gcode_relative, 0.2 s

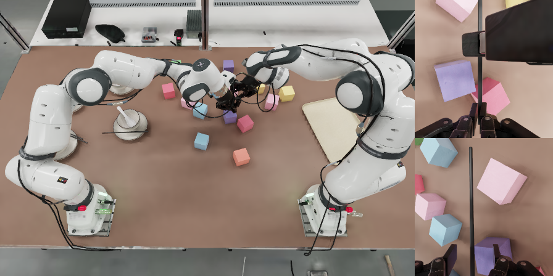R 503 -150 130, -2 53 -85, 0 -85 -53, 50. L 417 -141 130, 1 -45 -89, 0 -89 45, 5. Camera -242 -7 1119, 45 0 -89, 0 -100 0

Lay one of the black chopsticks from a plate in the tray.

T1 G91 G1 X-0.2 Y-0.5 Z-0.3 A0.0 B0.0 C0.0 S50.9
T2 G91 G1 X0.0 Y0.0 Z0.0 A0.0 B0.0 C0.0 S0.1
